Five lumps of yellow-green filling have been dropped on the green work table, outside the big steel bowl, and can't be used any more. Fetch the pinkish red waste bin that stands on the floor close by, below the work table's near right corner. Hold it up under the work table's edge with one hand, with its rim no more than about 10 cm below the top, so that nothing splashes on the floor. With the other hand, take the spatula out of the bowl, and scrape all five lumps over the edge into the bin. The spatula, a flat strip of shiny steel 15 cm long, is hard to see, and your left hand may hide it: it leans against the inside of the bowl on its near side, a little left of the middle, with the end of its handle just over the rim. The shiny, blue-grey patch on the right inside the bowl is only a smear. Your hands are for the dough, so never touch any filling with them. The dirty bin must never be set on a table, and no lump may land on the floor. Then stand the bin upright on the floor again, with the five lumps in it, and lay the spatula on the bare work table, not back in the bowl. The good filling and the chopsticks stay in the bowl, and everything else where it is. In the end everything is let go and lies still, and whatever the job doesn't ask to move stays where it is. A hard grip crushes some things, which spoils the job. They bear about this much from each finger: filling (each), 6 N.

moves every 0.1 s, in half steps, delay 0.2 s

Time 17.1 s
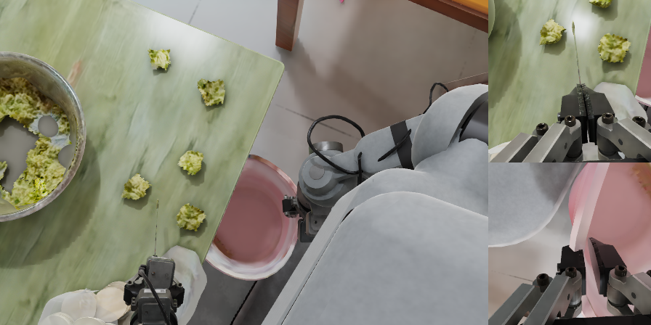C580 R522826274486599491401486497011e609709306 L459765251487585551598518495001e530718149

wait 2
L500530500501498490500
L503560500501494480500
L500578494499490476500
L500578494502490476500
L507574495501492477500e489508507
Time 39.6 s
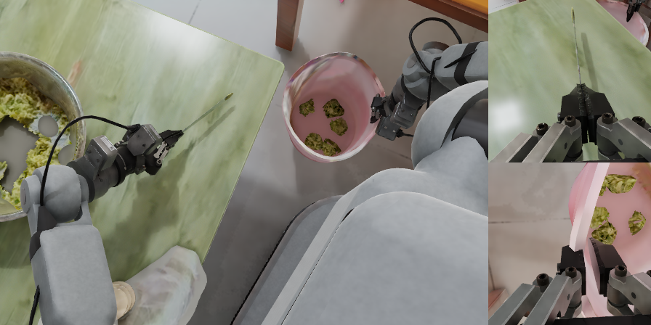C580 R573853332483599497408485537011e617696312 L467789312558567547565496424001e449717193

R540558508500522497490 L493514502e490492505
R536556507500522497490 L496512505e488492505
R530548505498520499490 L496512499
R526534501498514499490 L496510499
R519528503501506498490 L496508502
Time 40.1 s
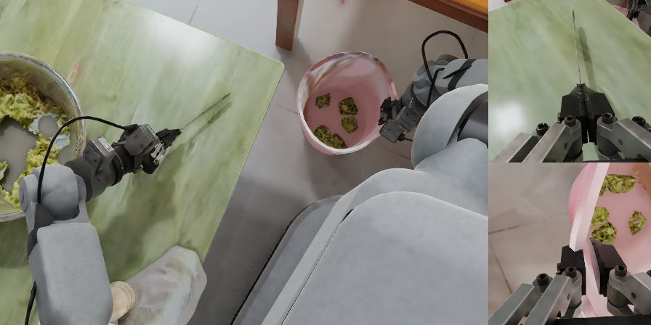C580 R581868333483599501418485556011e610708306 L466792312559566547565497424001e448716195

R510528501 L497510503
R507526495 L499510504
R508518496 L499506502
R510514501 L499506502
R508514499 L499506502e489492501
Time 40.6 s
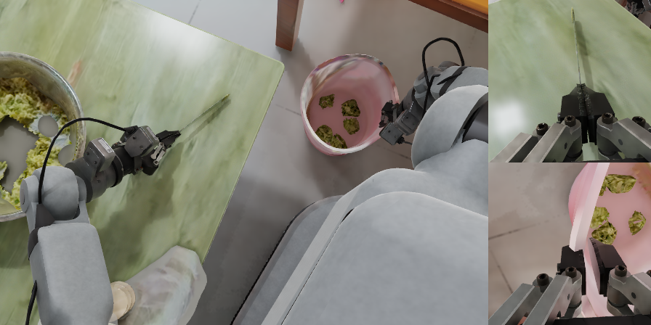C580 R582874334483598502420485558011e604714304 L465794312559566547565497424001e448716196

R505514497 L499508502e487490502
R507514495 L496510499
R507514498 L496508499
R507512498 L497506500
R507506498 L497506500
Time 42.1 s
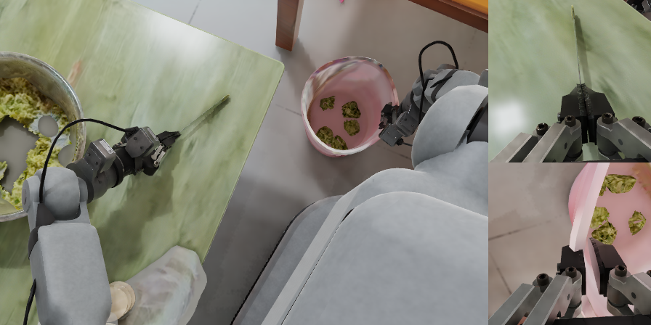C580 R583878334483599502420485558011e598718304 L465796312558566547565498424001e447715197

R503500500498502499540 L500500500500500500535
R502500501500502500540 L500500500500500500535
R502500501500500500533 L502498501500500500526
R503500500500500500513 L502498501500500500508
hold
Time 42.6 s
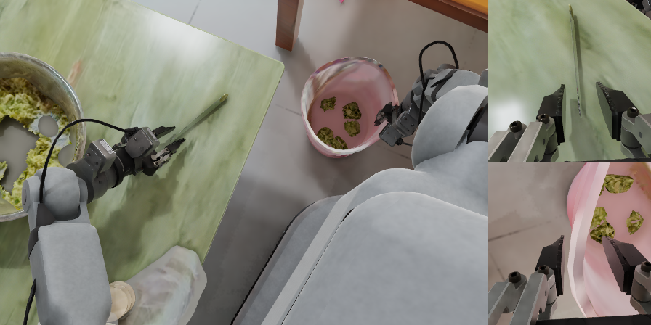C580 R583878334483599502420485558043e598718304 L465796312558566547565497424030e447715197

hold
hold
hold
R506468500 L500472500501500498500
R511436499 L500444500503500497500
R511418499 L496430502505500497500
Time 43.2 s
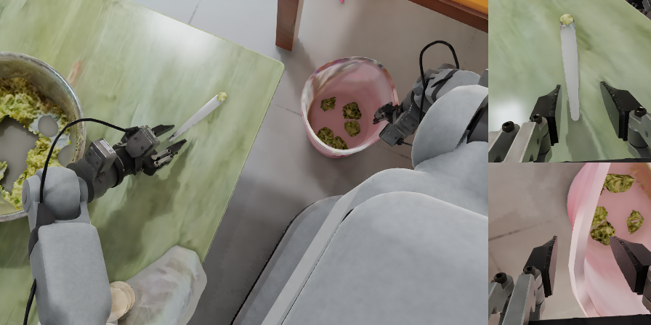C580 R584877334483599502420486559050e600716304 L465795312558566547565497424034e447715196

R501418493 L497428503505500497500
R502418491 L499428502504500495500
R505418494 L499428502505500497500
R501452493 L496456502
R497486495 L497484500
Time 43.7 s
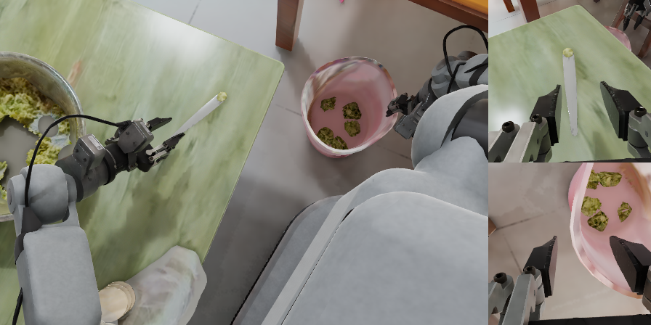C580 R588855334484599502421486559050e618699306 L466777313560562550565497424034e444713191

R495500496
hold
hold
hold
hold
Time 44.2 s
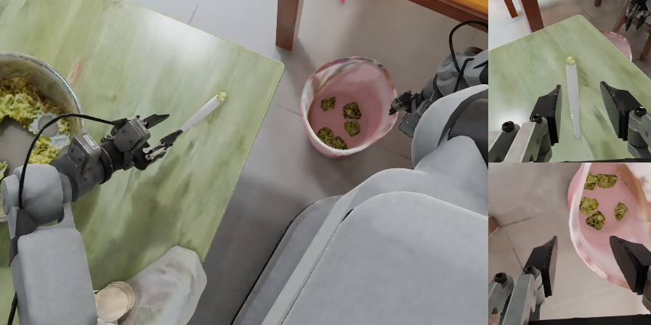C580 R588854334483599502420485558050e622695307 L465775313560562550565498424034e443712190

hold
hold
hold
hold
hold
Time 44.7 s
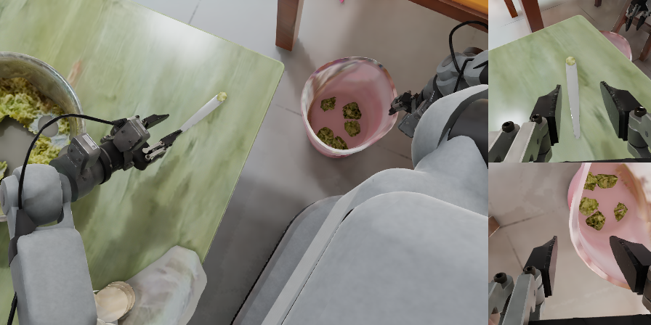C580 R588854333483599502420485559050e622695307 L465775313560562550565498424034e443712190

hold
hold
hold
hold
hold
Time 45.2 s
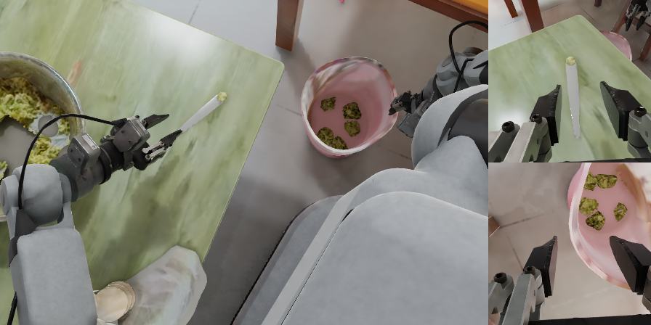C580 R587854333483599502420485559050e622695307 L465775313560562550565498424034e443712190

done
